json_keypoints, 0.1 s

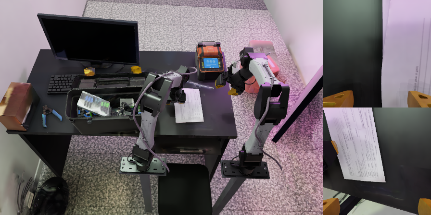R 339 -140 164, 8 47 -88, -12 -87 -48, 65. L 353 92 29, 19 2 -98, 8 -100 -1, 45. Camera -464 132 1143, 57 2 -82, 4 -100 0
{"right": {"points": [329.4, -196.2, 269.7, 344.2, -102.7, 184.5, 334.3, -177.0, 143.9]}, "left": {"points": [330.1, 89.6, 146.9, 355.5, 60.4, 28.9, 350.2, 124.6, 29.4]}}

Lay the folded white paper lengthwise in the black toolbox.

{"right": {"points": [329.4, -196.1, 269.7, 344.2, -102.5, 184.6, 334.3, -177.0, 143.9]}, "left": {"points": [330.2, 89.3, 139.7, 355.2, 60.6, 21.5, 349.7, 124.4, 22.2]}}
